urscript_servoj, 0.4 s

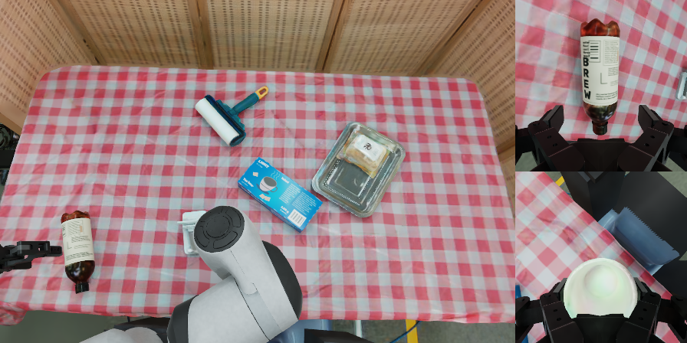R joints 9 -22 47 -161 22 129 122, 184 -17 129, -17 -18 -97, -73 68 0, 68. L joints 37 -18 21 -165 -16 134 4, 205 455 124, 13 -36 -92, 31 -87 38, 85. Camera 161 -8 874, 35 1 -94, 7 -100 1
servoj([0.1490, -0.3877, 0.8149, -2.8154, 0.3811, 2.2479, 2.1337]) # right
rq_move(50) # right
servoj([0.6477, -0.3092, 0.3605, -2.8815, -0.2774, 2.3353, 0.0611]) # left
rq_move(0) # left

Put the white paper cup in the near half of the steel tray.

servoj([-0.0886, -0.3710, 0.6599, -2.7574, 0.2339, 2.1955, 2.0342]) # right
rq_move(51) # right
rq_move(1) # left
